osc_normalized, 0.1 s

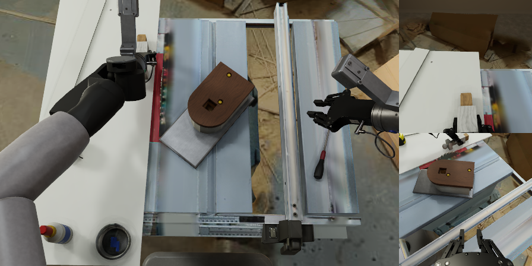R 488 -212 155, 36 56 -75, 84 -55 0, 22. L 695 191 19, 64 2 -76, 4 -100 0, 34. Camera 172 32 909, 33 0 -95, 1 -100 0

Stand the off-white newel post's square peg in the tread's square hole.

[0.000, 0.000, 0.000, 0.000, 0.000, 0.000, 0.37, 0.002, -0.001, 0.107, 0.003, -0.003, -0.004, 1.00]
